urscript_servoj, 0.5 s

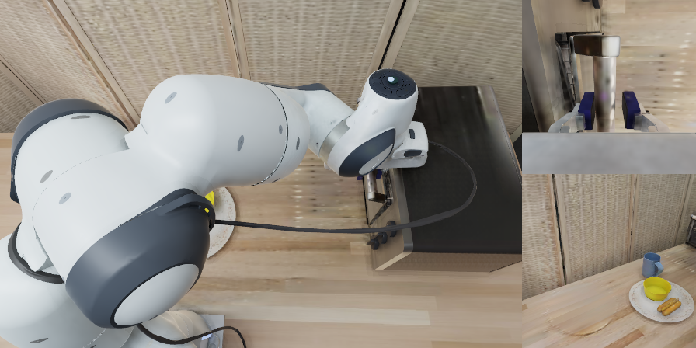R joints -28 11 -23 -127 0 140 -4, 352 -436 205, -2 -9 -100, 1 100 -9, 28. Camera -1 -250 919, 44 7 -89, 3 -100 -6
servoj([-0.4805, 0.1895, -0.4049, -2.2128, -0.0047, 2.4500, -0.0757])
rq_move(166)

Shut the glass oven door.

servoj([-0.5152, 0.2302, -0.3866, -2.1384, 0.0752, 2.3770, -0.1507])
rq_move(163)
